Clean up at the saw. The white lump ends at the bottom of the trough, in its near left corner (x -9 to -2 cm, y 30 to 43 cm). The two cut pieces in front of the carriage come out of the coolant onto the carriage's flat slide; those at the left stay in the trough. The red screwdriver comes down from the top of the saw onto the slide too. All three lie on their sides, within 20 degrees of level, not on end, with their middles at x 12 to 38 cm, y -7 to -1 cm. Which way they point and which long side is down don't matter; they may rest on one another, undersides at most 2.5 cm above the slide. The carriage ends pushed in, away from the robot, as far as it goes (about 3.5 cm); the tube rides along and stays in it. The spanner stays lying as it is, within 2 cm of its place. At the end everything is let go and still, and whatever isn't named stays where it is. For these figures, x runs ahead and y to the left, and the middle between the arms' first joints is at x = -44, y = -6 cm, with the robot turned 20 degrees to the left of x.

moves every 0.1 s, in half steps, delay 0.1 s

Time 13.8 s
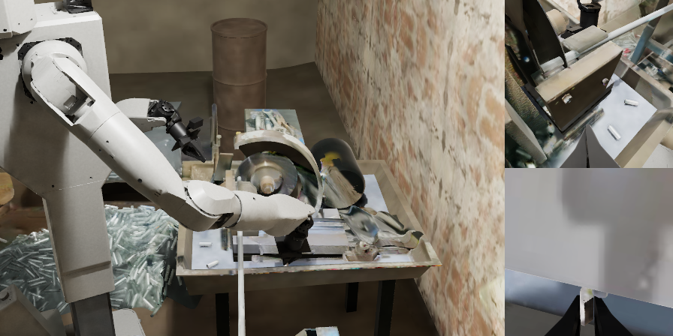C530 R528816643482596522596513524011e465714567 L463751696564554445436497423000e321740730

R523420480 L507444552509528504514
R530400478 L505448551509526504505
R531374481502494495490 L511446547510526502505
R527360479502488492490 L515446544511526505500
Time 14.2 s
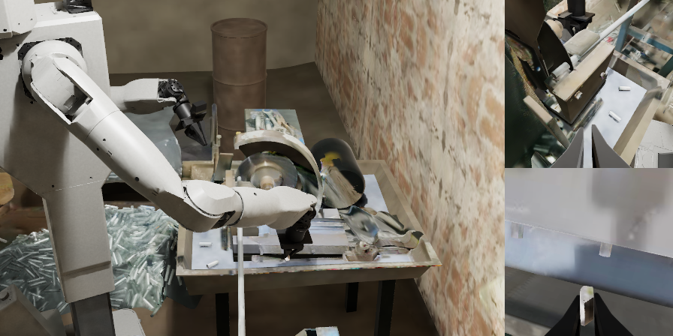C530 R529800639481596522596513526011e467707557 L463740706548560436421499439002e332732749

R511360485500478487490 L523446541511526505507
R500364496499472482490 L529442542512526503506
R480370504499466482490 L536442541514526504511e583446564
R472380505499464482490 L542442539515528505509e592444558
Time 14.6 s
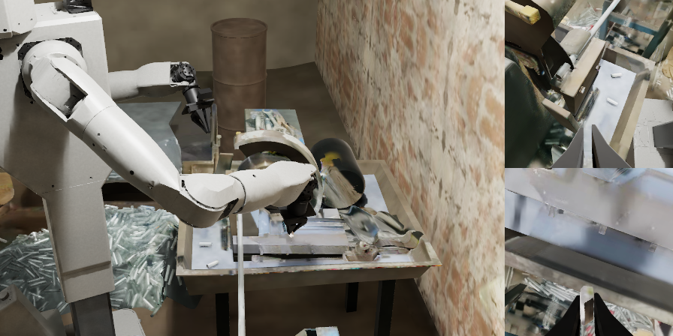C530 R529775636488598518590503542011e469696545 L466732711534566433412498453010e344724761

R447392506502462481490 L551442539518528504514e602442551
R430400503502462481490 L558440537520528505510e608438547
R405424501500462485490 L566440533520526505514e615434542
R393446499500462487490 L572440531523526504510e620426540
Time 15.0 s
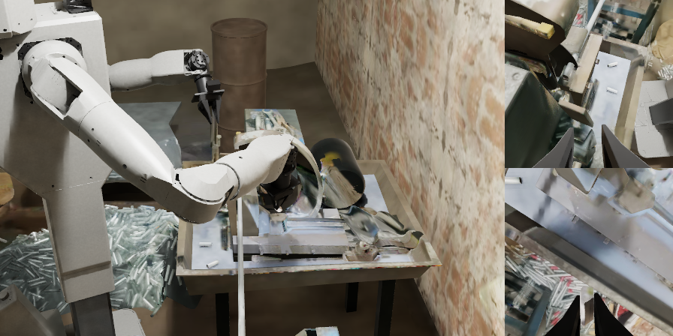C530 R515757639496598517575491565011e467688535 L472726715523572435406499466027e357716768

R385468502501466489490e472488456 L581442524523526504512e626422533
R381478505501470489490e473496463 L587444518523526504508e631418527
R378486506500470491490 L595448508525526503508e637416519
R378484512501470494490 L601452500525526503505e641416509
